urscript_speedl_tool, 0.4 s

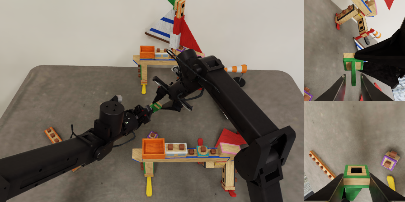R 30 546 446, -60 79 10, 75 60 -27, 31. L -2 543 411, 61 36 70, 59 -80 -11, 19. Camera 716, 1 76 65, 100 -1 0

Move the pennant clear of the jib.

speedl(in_tool([0.000, 0.000, 0.000, 0.00, 0.00, 0.00]), a=5) # right
rq_move(255) # right
speedl(in_tool([0.001, -0.001, 0.025, 0.00, 0.00, 0.00]), a=5) # left
rq_move(198) # left
